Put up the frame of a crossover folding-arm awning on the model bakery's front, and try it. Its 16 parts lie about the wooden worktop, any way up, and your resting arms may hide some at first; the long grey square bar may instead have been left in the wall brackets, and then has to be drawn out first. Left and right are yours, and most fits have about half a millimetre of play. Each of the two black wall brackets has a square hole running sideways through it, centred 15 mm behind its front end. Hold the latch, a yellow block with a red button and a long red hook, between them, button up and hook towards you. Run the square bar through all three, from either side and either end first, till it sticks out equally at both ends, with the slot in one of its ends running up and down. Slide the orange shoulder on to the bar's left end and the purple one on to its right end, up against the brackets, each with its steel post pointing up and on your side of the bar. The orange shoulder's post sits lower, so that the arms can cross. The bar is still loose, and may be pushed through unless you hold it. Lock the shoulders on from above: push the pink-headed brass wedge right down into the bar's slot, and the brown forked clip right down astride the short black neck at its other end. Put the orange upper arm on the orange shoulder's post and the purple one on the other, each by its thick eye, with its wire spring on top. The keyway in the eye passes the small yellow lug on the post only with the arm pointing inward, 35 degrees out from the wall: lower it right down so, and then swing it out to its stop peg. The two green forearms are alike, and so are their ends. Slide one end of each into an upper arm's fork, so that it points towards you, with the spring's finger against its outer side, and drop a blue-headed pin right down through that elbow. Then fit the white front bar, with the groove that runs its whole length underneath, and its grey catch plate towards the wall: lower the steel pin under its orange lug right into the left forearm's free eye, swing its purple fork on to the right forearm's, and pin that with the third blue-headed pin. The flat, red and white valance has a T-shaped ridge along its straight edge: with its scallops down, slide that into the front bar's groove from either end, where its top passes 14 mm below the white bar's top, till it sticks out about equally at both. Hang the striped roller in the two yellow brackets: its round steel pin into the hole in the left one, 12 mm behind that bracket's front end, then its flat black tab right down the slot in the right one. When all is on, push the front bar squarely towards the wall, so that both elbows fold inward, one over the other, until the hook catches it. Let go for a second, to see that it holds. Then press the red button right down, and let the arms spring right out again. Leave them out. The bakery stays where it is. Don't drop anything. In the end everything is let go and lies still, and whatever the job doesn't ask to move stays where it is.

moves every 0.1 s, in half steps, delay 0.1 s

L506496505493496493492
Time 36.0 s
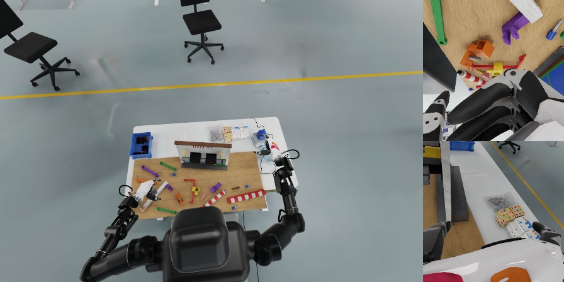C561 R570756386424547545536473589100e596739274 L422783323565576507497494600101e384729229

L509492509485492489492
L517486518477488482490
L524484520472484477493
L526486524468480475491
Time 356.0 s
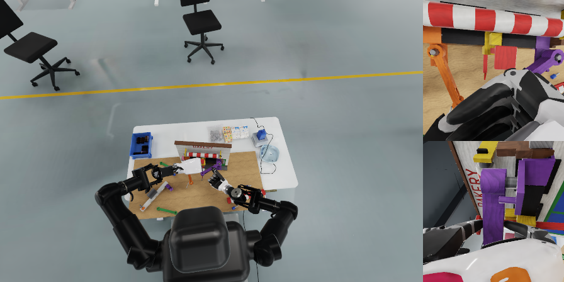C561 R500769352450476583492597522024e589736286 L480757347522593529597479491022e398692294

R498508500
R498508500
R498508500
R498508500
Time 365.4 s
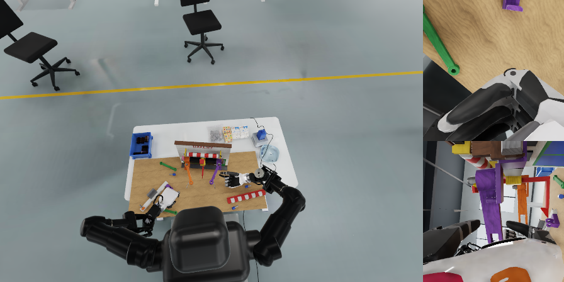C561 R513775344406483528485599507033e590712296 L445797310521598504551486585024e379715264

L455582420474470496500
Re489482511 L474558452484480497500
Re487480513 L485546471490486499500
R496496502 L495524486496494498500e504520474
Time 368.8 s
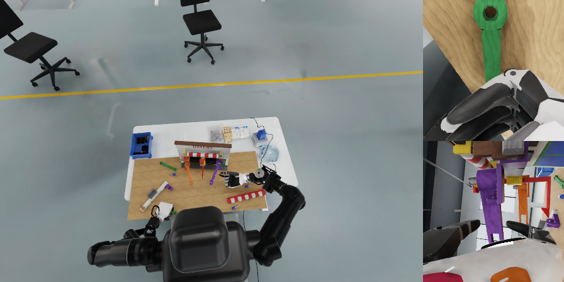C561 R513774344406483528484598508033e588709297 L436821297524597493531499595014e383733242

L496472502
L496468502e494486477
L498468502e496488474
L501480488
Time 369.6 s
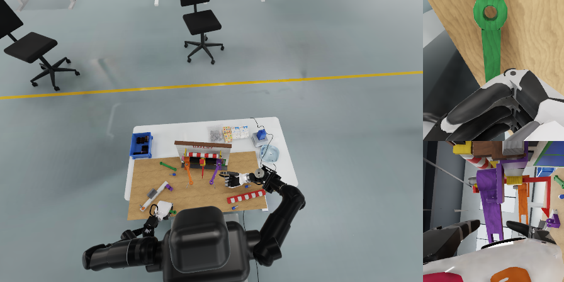C561 R513774344406483528484598508033e588709297 L436814297524597493531499595014e382729239

hold
hold
hold
L504492500502508502490
L506484503502516502490
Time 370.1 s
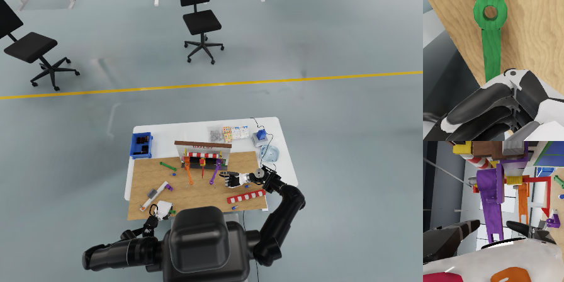C561 R513774344406483528484598508033e588709297 L436814297523597493532499595014e381729239

L510486505504528502490
L509492507504538504490
L509496509503546506490
L511496515505550506490
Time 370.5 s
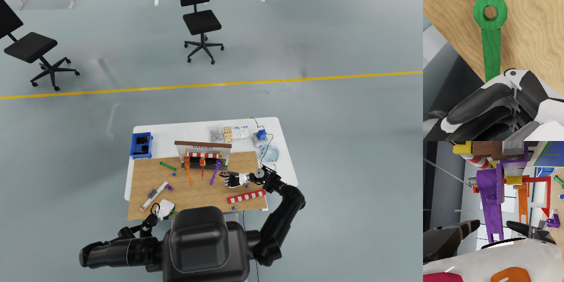C561 R513774344406483528484598508033e588709297 L439812296520597489553499585014e380726242

L513494517506550505490
L515492517504552504491
L517488518502552504491
L518484520502552502491
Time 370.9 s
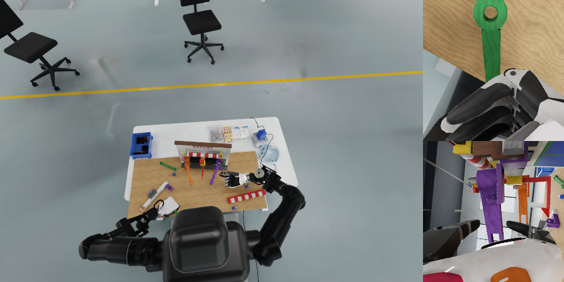C561 R513774344406483528484598508033e588709297 L444811297513598483581500558014e379723250

L522480520504552500491
L526478520504552500491e508488567
L530472521502552500491e514484573
L533460535506552501491
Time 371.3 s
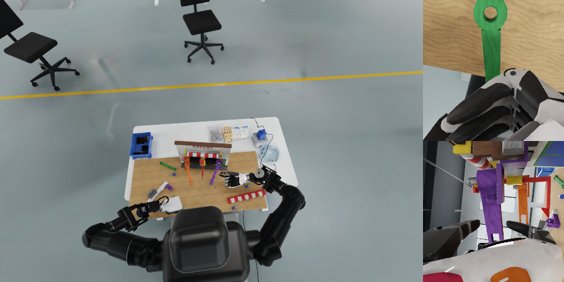C561 R513774344406483528484598508033e588709297 L448808298504597478597501523014e380722260

L538460529508552499491
L540460522506552499491
L542456520508548499491e530474575
L544454522510544499491e532466575
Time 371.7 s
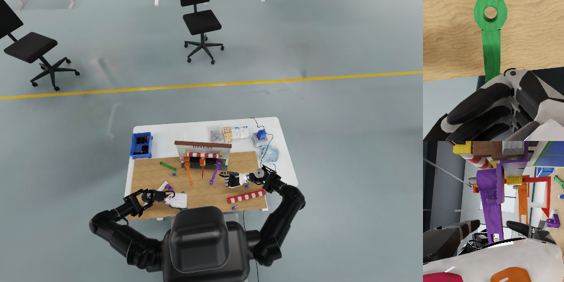C561 R513774344406483528484598508033e588709297 L455800300497598479599500486014e384720273

L539452540514538499491
L535460535514532499491
L521474532510520499491
L511484535506510499491e521470536
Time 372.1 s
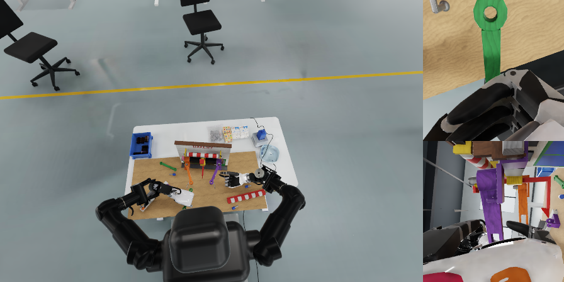C561 R513774344406483528484598508033e588709297 L462792305493599488592502462014e389715283

L504494522e516474525
L504490522
L503496506
L502498504
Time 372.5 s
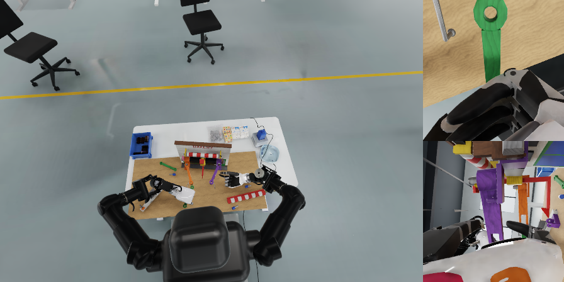C561 R513774344406483528484598508033e588709297 L463791308493599489591502459014e392712287

hold
hold
hold
hold
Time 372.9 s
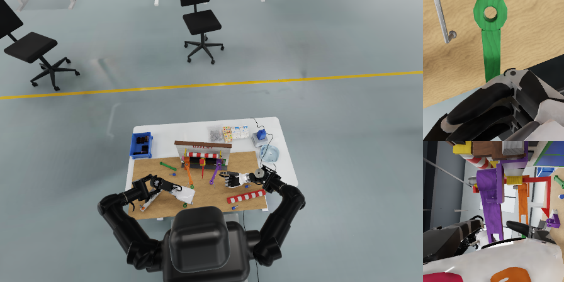C561 R513774344406483528484598508033e588709297 L463791309493599490591502459014e392712287

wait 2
L500502502
hold
L500502504
L498500504e511476517
L497500506e512468521
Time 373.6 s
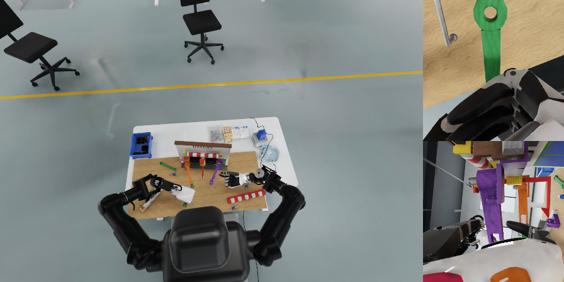C561 R513774344406483528484598508033e588709297 L462792308493599489591502459014e392712288

L500490522
L501494516
L499500508
L499500508e515478517
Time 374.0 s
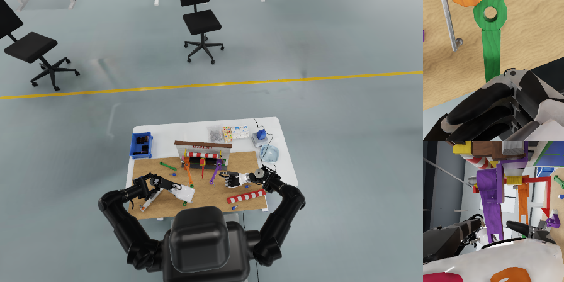C561 R513774344406483528484598508033e588709297 L462791311493599490591502459014e394708290

L497498508e516470519
L500490520
L500496518
L499500516
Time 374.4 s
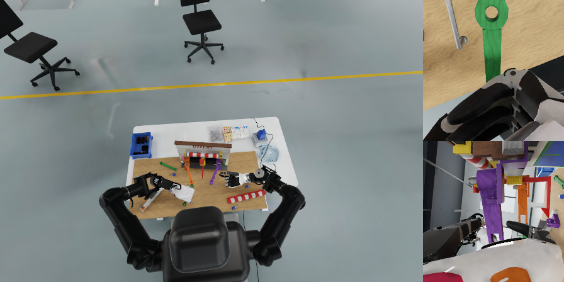C561 R513774344406483528484598508033e588709297 L462791311493599489591502458013e396704293

L499498510e507488509
L500498504e507488507
L501498508
L502498504
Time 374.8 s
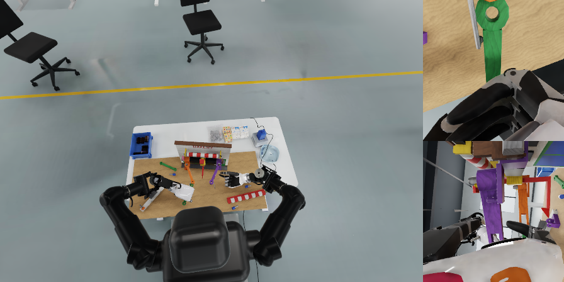C561 R513774344406483528484598508033e588709297 L461791312493599489591502459013e397703294

hold
hold
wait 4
L502500500500498500491
L504500500
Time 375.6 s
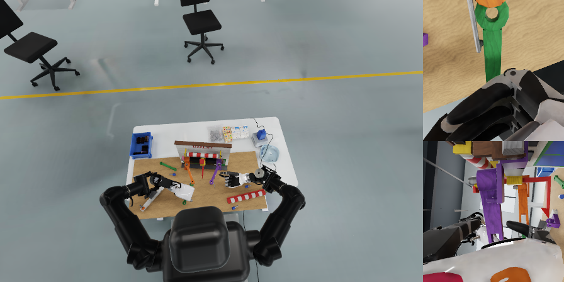C561 R513774344406483528484598508033e588709297 L462791313493599490591502459013e397703294

L504500500498498500491
L506500501500496500491e513482511
L506502501e515480513
L510494505502500498491
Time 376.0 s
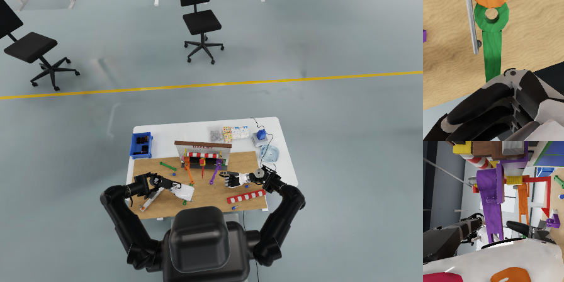C561 R513774344406483528484598508033e588709297 L462792312493599489592502462013e398702295

L510496503
L508500501500498500491
L508500501500496500491
L508500499e511488509
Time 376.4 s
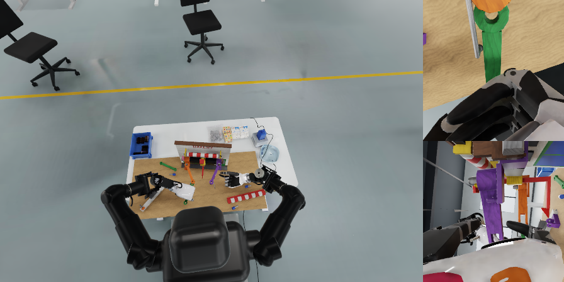C561 R513774344406483528484598508033e588709297 L463791313493599490593502462013e399701295

L506500499500498500491e513486509
L512494505502498498491
L510496501
L506500499
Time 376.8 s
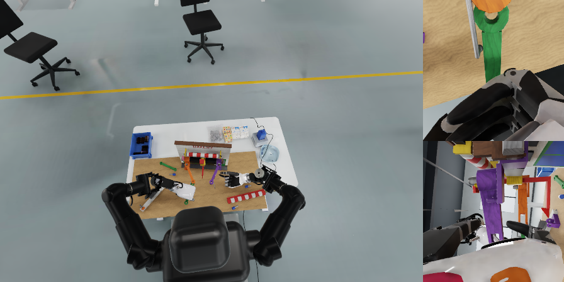C561 R513774344406483528484598508033e588709297 L464791313494599490594502465013e400699296

L506500501498498500491
L506500501
L506500501500496500491
L506500503e508492505
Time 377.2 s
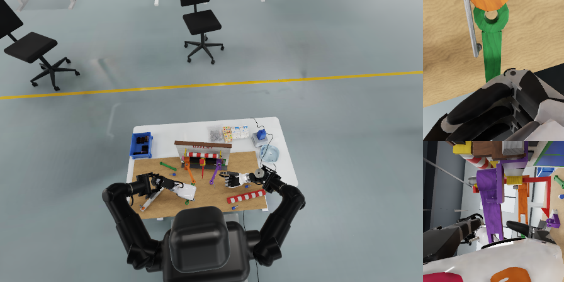C561 R513774344406483528484598508033e588709297 L465791313494599489594502465013e400699297

L506500501e509490507
L510498503502498498491
L506498505
L500498504
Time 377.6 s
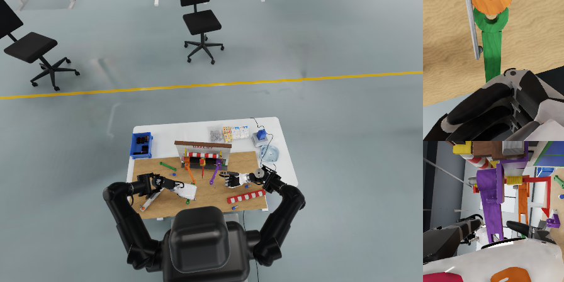C561 R513774344406483528484598508034e588709297 L466791313495599489595501468013e402698297

L497500508
L497498510
L497498510
L499498510
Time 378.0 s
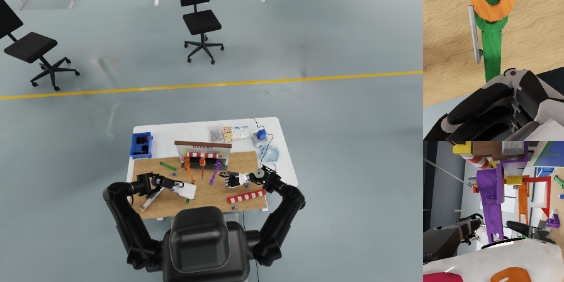C561 R513774344406483528484598508034e588709297 L465791314495599489595502468013e402698297

L499498510
L501498508
L501500508
L501500506
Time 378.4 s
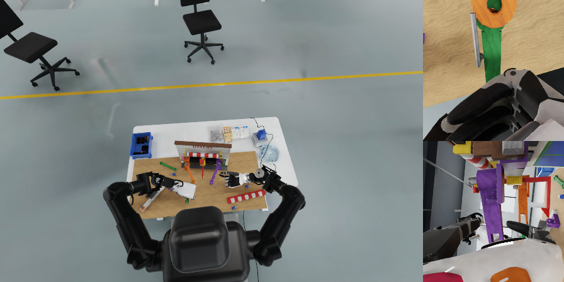C561 R513774344406483528484598508034e588709297 L465791315495599489595501468013e402698297

L501500506
L502498504
L502498504
L502500504
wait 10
L502500500
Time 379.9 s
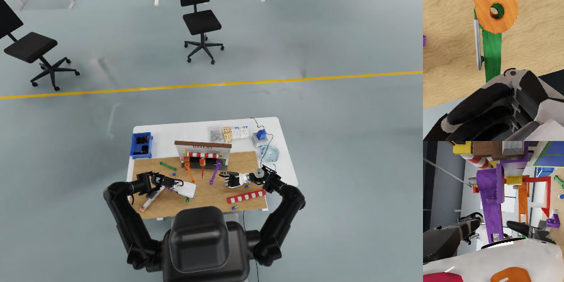C561 R513774344406483528484598508034e588709297 L465791316495599489595501468013e402698298

hold
L504500500
hold
L504500500
hold
L504500500
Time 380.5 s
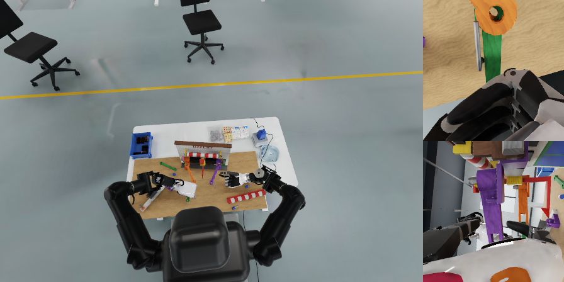C561 R513774344406483528484598508034e588709297 L466790316495599489595501468013e402698298

hold
Le508494505
Le508494505
hold
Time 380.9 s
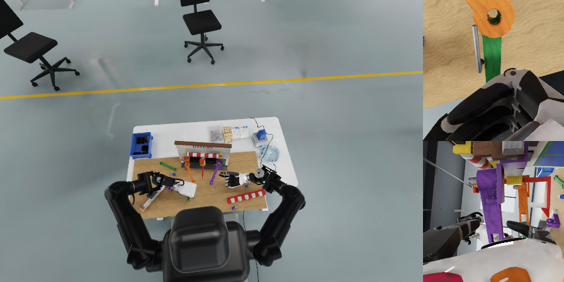C561 R513774344406483528484598508034e588709297 L466791316495599489595501469013e403698298

hold
hold
hold
hold
hold
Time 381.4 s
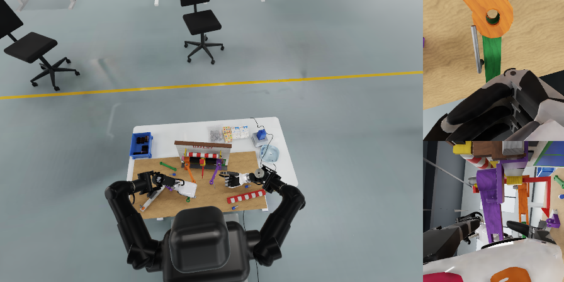C561 R513774344406483528484598508034e588709297 L466791316495599489595502468013e403698299

hold
L500500500500500500514
L500500500500500500507
hold
hold
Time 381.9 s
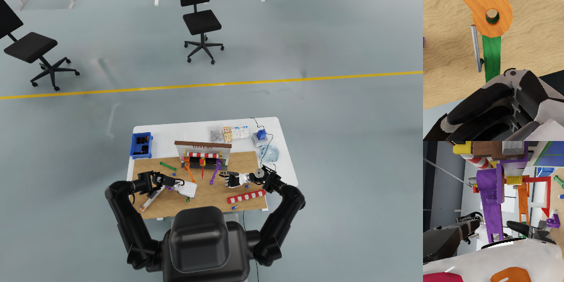C561 R513774344406483528484598508034e588709297 L466791316495599489595501468014e403697299

hold
hold
L500500500500500500509
L500500500500500500509
L500500500500500500506
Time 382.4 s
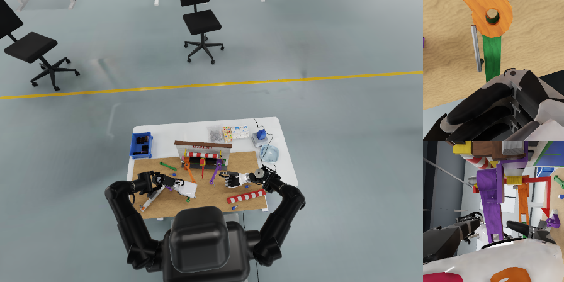C561 R513774344406483528484598508034e588709297 L466791316495599489595501468017e403697299

hold
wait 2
L500500500500500500507
L500500500500500500507
L500500500500500500505
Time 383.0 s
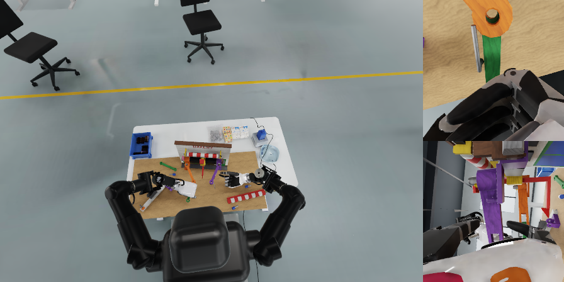C561 R513774344406483528484598508034e588709297 L466791316495599489595501468021e403697299

hold
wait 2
L500490500
L500482502
L499466506
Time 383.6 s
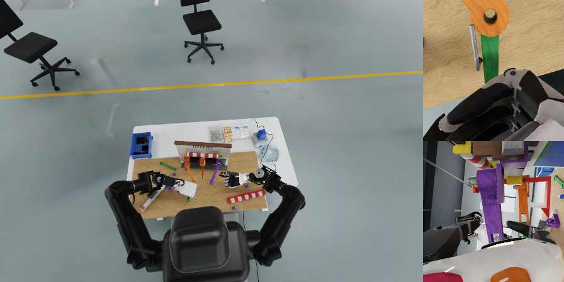C561 R513774344406483528484598508034e588709297 L467789316495599489595501468021e403696298

L499452508
L495454508502490500500
L490462505502480500500
L482480502502466498500
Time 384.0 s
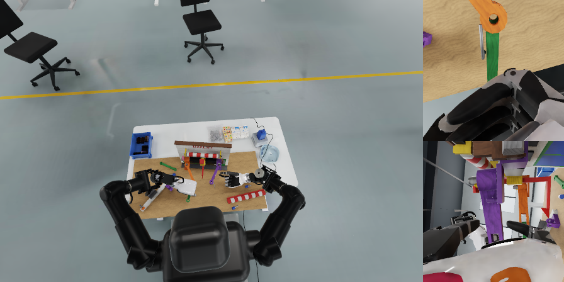C561 R513774344406483528484598508034e588709297 L467781317496599489596501472021e401691296

L476498502504456498500
L472512502504450498500
L470518499502448496500
L468524503500448496500
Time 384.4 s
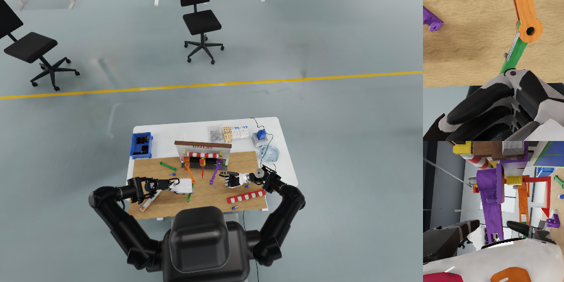C561 R513774344406483528484598508034e588709297 L462781319501600492600500504022e394690290

L467530505500448498500
L467532509502448498500
L467534509500448496500
L469536515500446496500
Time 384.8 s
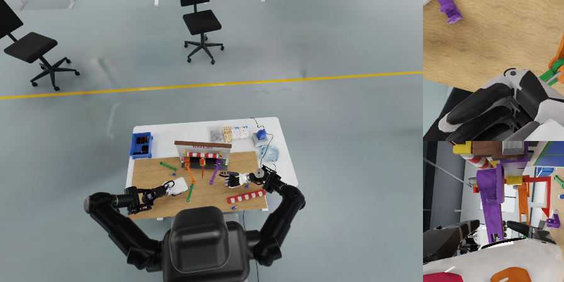C561 R513774344406483528484598508034e588709297 L457785321505600496593497537022e389694286

L470536521500448496500
L472538524501450494500e493558489
L469540529501450494500e495566488
L461552531498448496500
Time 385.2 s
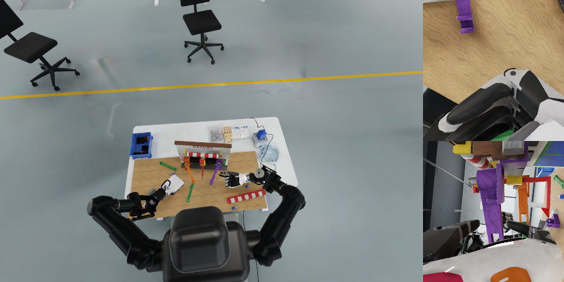C561 R513774344406483528484598508034e588709297 L451790328510599503572491569022e388702284

L464550541498448496500
L469548556500450496500
L446578541492444497500e522672391
L442590539486444495500e551654420
